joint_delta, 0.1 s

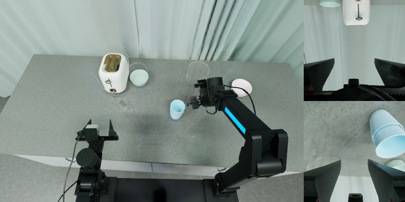R joints 5 94 65 -32 -8 -6, 390 -193 174, 42 19 -89, -24 97 9, 45. L joints 1 1 0 -2 -1 1, 246 261 249, 100 3 -9, -3 100 2, 83. Camera -28 20 923, 49 3 -87, 2 -100 -2

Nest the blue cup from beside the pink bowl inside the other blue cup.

R491491491501494497501
